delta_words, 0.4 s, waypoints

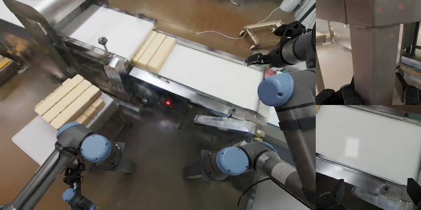R 440 493 451, 4 87 49, 100 1 -10, 88. L -630 1286 155, -32 17 93, 95 0 33, 54. Camera 920, 2 89 46, 100 -2 0

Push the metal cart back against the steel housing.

R open 1 L right 21 away 9 tipaway 0 close 1
